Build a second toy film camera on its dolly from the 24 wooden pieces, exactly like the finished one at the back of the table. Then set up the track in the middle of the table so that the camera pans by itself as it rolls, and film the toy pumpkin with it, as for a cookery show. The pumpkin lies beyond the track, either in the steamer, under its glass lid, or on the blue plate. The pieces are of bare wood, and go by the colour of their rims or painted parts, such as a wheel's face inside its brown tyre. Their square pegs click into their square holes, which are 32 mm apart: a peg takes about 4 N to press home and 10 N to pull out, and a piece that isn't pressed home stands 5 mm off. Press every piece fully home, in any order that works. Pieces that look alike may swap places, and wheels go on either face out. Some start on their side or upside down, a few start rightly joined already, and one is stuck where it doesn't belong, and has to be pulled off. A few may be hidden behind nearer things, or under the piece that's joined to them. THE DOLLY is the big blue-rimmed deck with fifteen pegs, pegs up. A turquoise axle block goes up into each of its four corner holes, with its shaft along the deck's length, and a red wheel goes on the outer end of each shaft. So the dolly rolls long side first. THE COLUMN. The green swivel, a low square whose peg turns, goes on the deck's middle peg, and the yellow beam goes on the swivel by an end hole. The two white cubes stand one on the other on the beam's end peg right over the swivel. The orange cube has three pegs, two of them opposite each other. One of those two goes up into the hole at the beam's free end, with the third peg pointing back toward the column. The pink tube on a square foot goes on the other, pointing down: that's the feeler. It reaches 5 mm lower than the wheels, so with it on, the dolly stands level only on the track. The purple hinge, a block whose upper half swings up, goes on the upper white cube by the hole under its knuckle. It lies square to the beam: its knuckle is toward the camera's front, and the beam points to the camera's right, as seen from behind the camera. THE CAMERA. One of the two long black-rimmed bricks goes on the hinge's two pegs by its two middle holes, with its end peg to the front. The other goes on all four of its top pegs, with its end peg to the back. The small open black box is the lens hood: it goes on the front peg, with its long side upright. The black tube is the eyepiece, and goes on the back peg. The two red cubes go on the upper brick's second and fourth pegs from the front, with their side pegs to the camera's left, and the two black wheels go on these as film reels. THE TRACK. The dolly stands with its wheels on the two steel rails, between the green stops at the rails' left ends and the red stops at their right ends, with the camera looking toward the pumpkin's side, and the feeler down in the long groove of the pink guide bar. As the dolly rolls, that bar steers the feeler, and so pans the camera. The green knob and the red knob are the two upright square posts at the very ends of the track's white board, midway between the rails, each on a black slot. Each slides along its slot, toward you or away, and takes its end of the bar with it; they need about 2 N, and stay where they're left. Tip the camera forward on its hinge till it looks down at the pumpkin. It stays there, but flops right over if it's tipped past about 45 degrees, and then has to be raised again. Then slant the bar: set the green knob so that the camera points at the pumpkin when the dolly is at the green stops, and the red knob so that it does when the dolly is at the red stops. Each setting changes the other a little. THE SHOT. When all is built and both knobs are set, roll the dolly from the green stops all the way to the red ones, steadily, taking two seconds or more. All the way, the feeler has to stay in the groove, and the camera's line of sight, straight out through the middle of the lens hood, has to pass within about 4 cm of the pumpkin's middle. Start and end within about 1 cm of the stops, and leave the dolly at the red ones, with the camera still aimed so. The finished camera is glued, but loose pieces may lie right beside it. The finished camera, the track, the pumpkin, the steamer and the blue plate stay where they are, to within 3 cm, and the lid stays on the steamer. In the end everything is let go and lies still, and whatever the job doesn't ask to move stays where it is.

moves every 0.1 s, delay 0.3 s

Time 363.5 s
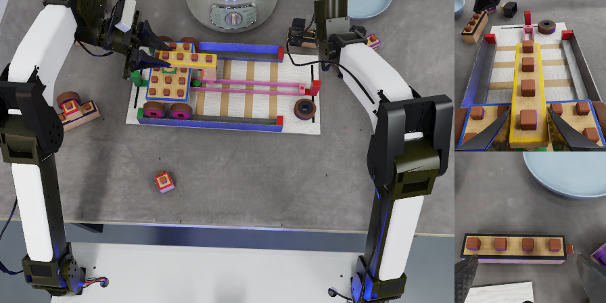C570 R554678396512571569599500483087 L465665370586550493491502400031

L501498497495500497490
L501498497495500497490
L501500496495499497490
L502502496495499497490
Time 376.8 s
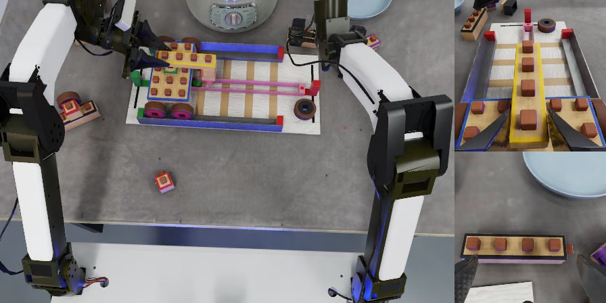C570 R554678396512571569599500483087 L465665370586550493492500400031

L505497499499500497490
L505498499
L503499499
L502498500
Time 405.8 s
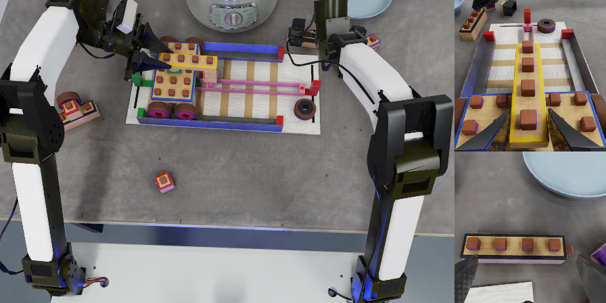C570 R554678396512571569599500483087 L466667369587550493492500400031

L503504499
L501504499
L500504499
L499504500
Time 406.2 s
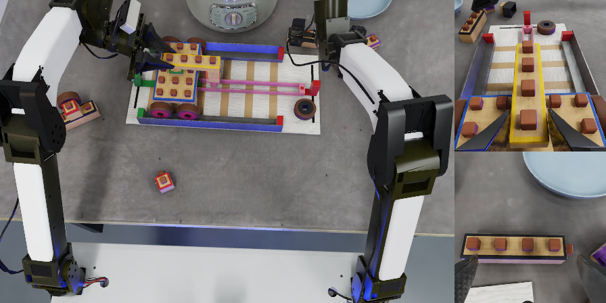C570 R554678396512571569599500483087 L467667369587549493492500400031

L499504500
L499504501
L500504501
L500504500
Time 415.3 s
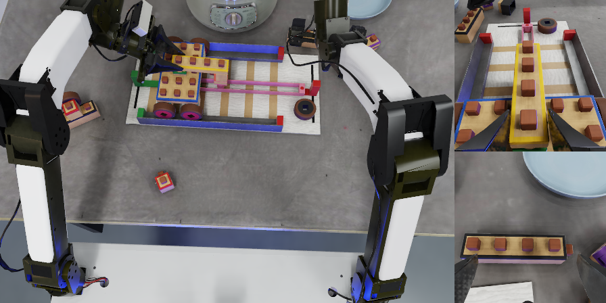C570 R554678396512571569599500483087 L472668369585552493491501400031

L501500499
L501500500
L501500500
L500500500
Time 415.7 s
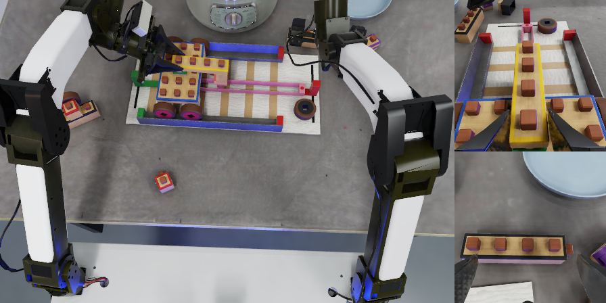C570 R554678396512571569599500483087 L472669369585552493491501400031

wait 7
L499502500
L499503500499500498490
L498505500499500499490
L498508499499500501490
L498508499
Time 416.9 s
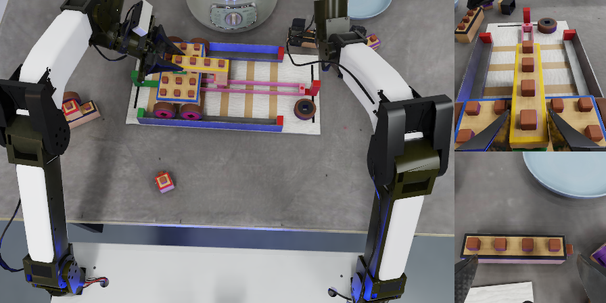C570 R554678396512571569599500483087 L472668369585552493491501400031

L497511499499499503490
L496513500499499504490
L496511500498499504490
L495513499498499506490
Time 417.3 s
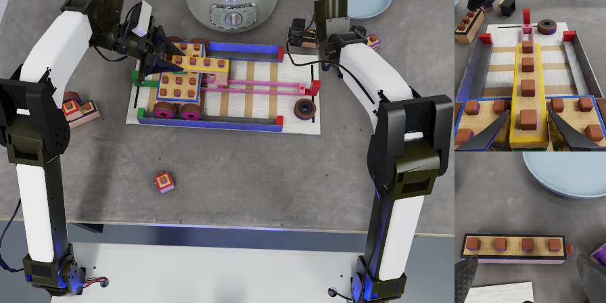C570 R554678396512571569599500483087 L472669369586550492491500400031

L494515499498499507490
L494516499498499507490
L493519499498499508490
L492522499497499509490
L492522499497499509490
L491524499497499510490
L491527499497499511490
L490528499497499511490
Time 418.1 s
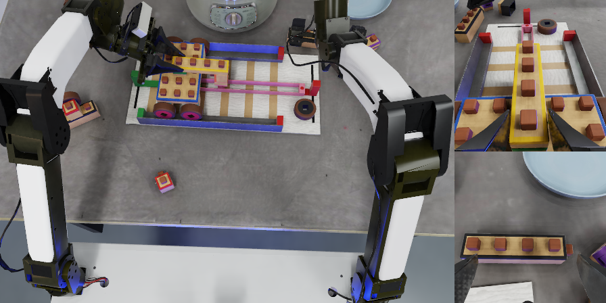C570 R554678396512571569599500483087 L472670369586550492491500400031

L489531499497499512490
L488533499497498513490
L488534499497498514490
L500500500500500500490
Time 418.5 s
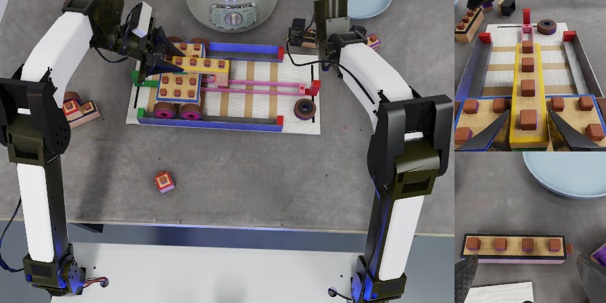C570 R554678396512571569599500483087 L472670369586550492491499400031

hold
L500503499
L499504500
L498504500
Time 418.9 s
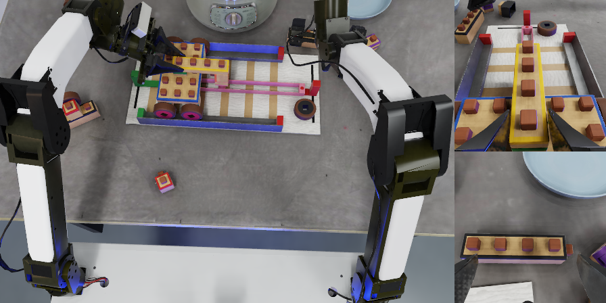C570 R554678396512571569599500483087 L472670369587549492492499400031

L497504500
L493503500
L490503500
L488503499
L488503499
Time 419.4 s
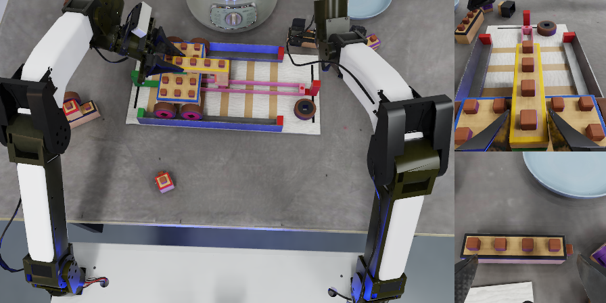C570 R554678396512571569599500483087 L472670369587549492491499400031

L490503499
L491503499
L491503499
L492503499
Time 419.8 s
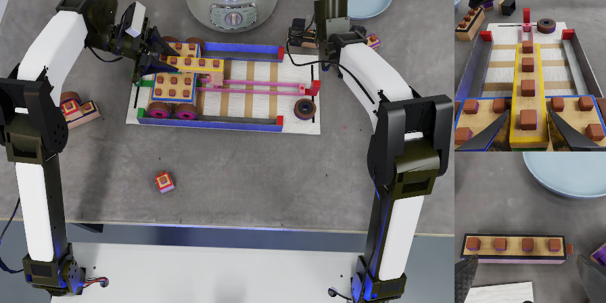C570 R554678396512571569599500483087 L469670369587549492491499400031

L493503499
L494503499
L496503499
L496503499
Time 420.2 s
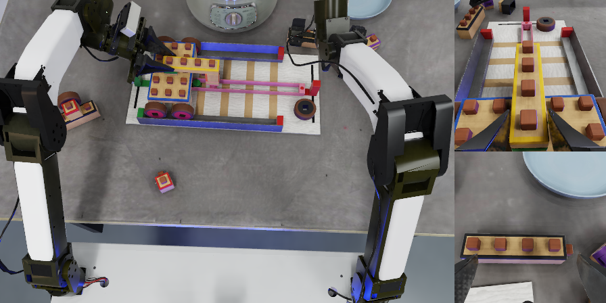C570 R554678396512571569599500483087 L466670369587549492491499400031

L497503499
L498503499
L498503499
L497503499
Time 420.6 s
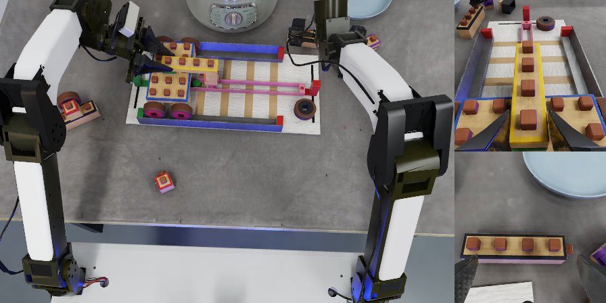C570 R554678396512571569599500483087 L466670369587549492491499400031

L497503499
L498503499
L498503499
L497503499
L497502499
L498502499
L498503499
L497503499
L497503499
L498503499
L498503499
L497503499
L498503499
L498503499
L497502499
L498503499
L498503499
L497503499
L497503499
L498503499499500501514
L498503499499500501514
R500500501 L498502499499500501511
hold
R500501501 L498496501
L498496501
L495493501502500498500
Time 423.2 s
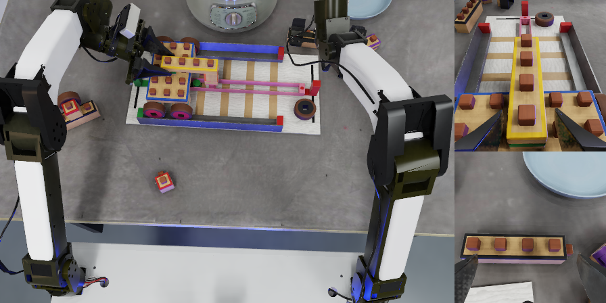C570 R554678396512571569599500483087 L465671369586551491491497400043

L494490502502500497500
L487486502502500497500
L483485501
L479488502500496498500
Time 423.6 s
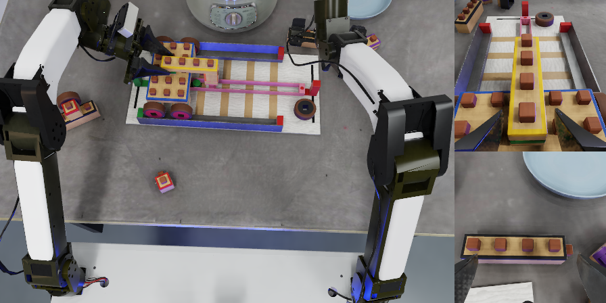C570 R554678396512571569599500483087 L464670369586551491491498400043

L478490503499493498500
L479492506499487499500
L480494509499484500500
L480496513500481501500
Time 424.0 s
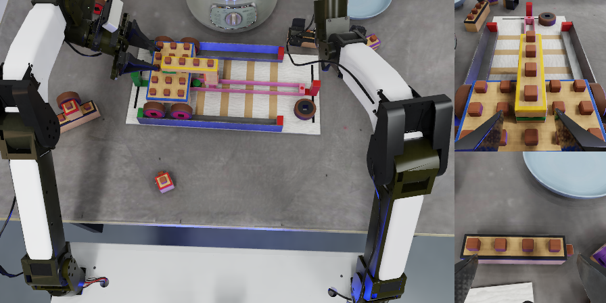C570 R554678396512571569599500483087 L457668371586550494494498400043

L479500514499479501500
L479500515500478501500
L479499515500478501500
L478498515500478501507
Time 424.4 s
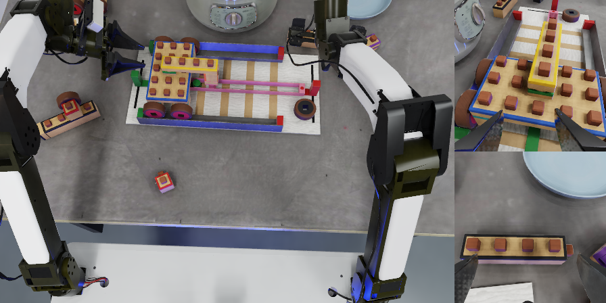C570 R554678396512571569599500483087 L449668373585552510516494401043

L478498515500478501507
L478499515500478501500
L478498515500478501500
L478498514500478501500
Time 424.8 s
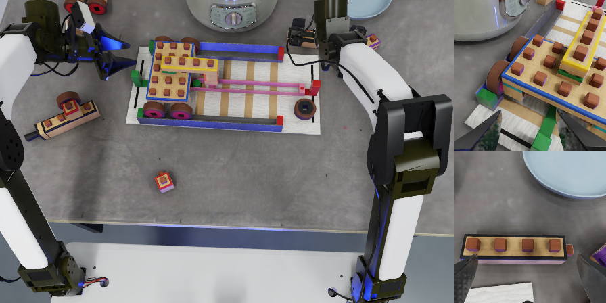C570 R554678396512571569599500483087 L441671377577556531543492410048

L477497514500478502500
L477498514500478502500
L477498513501478502500
L476498513501477501500
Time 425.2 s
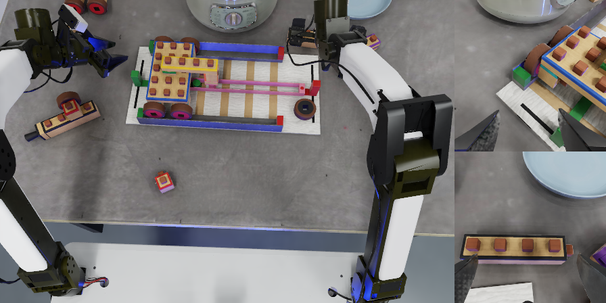C570 R554678396512571569599500483087 L434673381566559547563490423050

L476496513501477501500
L476496513501478502500
L477496513500478502500
L477497513500478502500
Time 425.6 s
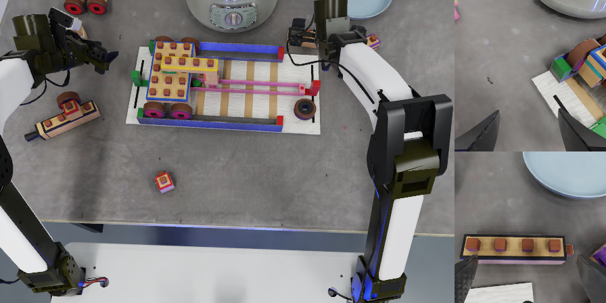C570 R554678396512571569599500483087 L425676385545564562585491448050

L478498512501478501500
L477498513501478502500
L477498513501478502500
L477498513501478502500
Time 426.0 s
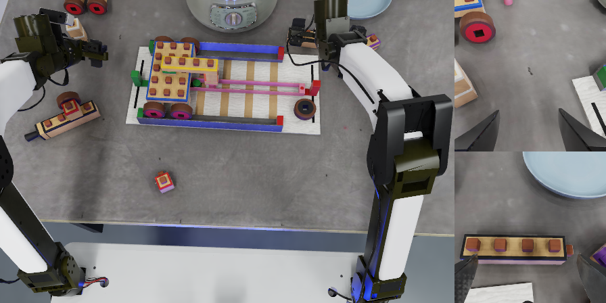C570 R554678396512571569599500483087 L416678389523568570596493474050

L477498513500478501500
L479499513500481501500
L483501511501485501500
L488501509501489501500
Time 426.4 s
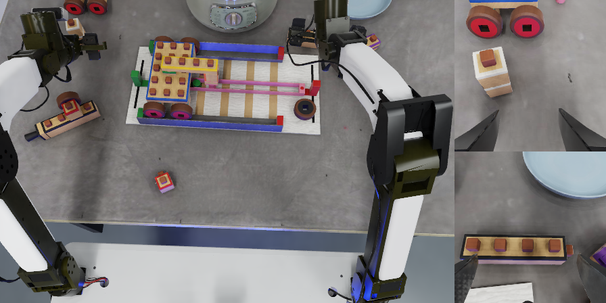C570 R554678396512571569599500483087 L408680393501570571600497502050

L492500509502493501500
L494498509502495500500
L495498508502496500500
L495498508502497501500
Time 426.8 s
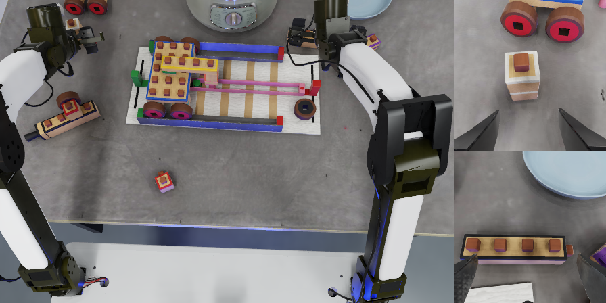C570 R554678396512571569599500483087 L403682396488571569598499518050

L496497506502498501500
L497497506
L498498508503499500500
L498497507503499500500
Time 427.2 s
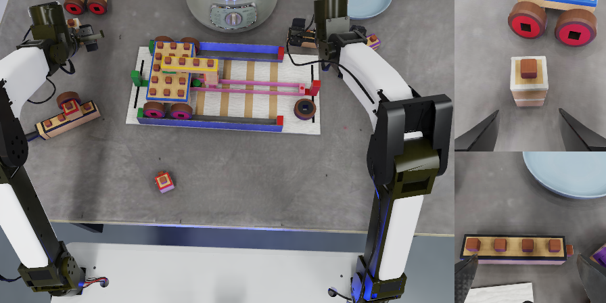C570 R554678396512571569599500483087 L401684398484572568597500523050

L498495505503499500500
L498492505504500500500
L499492505503500500500
L499492505503500500500
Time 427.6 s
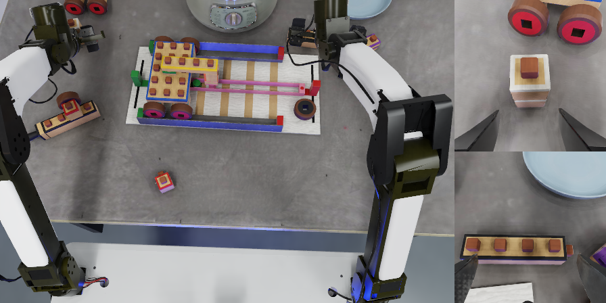C570 R554678396512571569599500483087 L401686399484572567597500524050

L499493504503500500500
L500494503
L500494503
L499494503
L499494503
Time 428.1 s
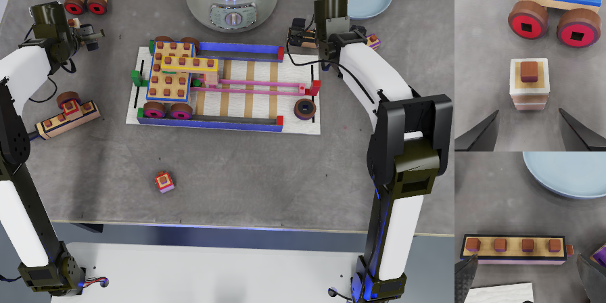C570 R554678396512571569599500483087 L401685399484572568597499524050

L500494503
L500494503
L500495503
L500496502
L500497501
L500497501
L500497501
